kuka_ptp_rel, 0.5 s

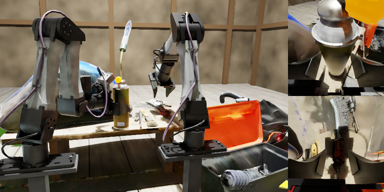R joints -6 111 80 -21 -6 -7, 479 -265 91, 62 4 -78, 6 -100 0, 64. L joints -30 110 20 87 29 2, 298 -37 88, 51 -86 -4, -86 -51 -1, 87. Camera -601 72 336, 95 -22 -22, -22 -97 1

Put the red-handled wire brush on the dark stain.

R: PTP_REL {A1 -0.03, A2 0.60, A3 -0.44, A4 1.95, A5 0.08, A6 -0.09}
L: PTP_REL {A1 0.75, A2 -2.71, A3 -1.01, A4 -4.74, A5 1.31, A6 0.97}
L: GRIP(87.0)
